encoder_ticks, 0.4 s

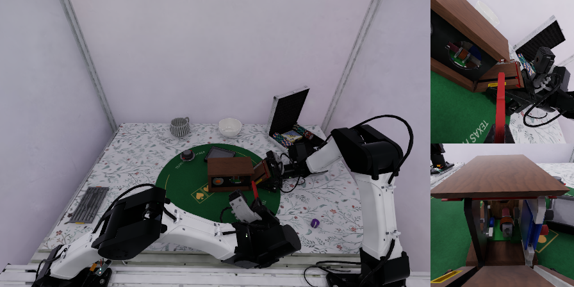R joints 13 129 62 17 -76 -49, 362 -149 35, -7 98 -20, 100 7 0, 86. L joints -86 141 101 -2 -74 -86, 207 -125 96, 98 -12 -18, 4 -71 71, 7. Camera -167 -1 655, 76 2 -65, 2 -100 0
2196,3512,2748,2240,1184,1490,86,1075,3650,3198,2023,1206,1064,7

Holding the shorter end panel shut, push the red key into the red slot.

2203,3494,2765,2154,1217,1440,75,1075,3648,3198,2023,1207,1064,0
